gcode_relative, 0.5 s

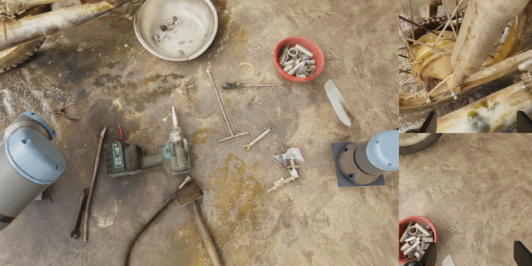R 373 -660 461, 49 0 -87, 0 -100 0, 88. L 372 664 462, 48 1 -88, 1 -100 0, 87. Camera -199 -13 1150, 29 -2 -96, -4 -100 1

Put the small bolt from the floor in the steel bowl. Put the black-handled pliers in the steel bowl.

T1 G91 G1 X-4.3 Y70.1 Z-39.1 A3.8 B2.8 C-7.4 S87.6
T2 G91 G1 X-49.9 Y-50.9 Z-50.6 A9.4 B8.1 C-12.2 S47.6
